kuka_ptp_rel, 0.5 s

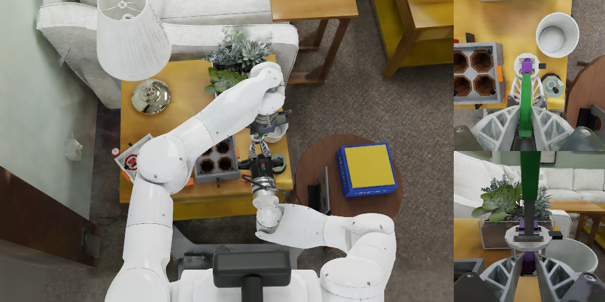R joints -56 -62 -4 -81 51 -28 -61, 507 -80 111, 97 4 -23, 4 -100 0, 17. L joints 7 -91 -1 -51 -171 34 85, 485 -81 238, 1 0 -100, 5 -100 0, 11. Camera -11 26 1423, 35 0 -94, -4 -100 -1

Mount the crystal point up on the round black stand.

R: PTP_REL {A1 0.24, A2 0.76, A3 -0.11, A4 -1.56, A5 -0.20, A6 0.56, A7 -0.35}
R: GRIP(11.6)
L: GRIP(0.0)
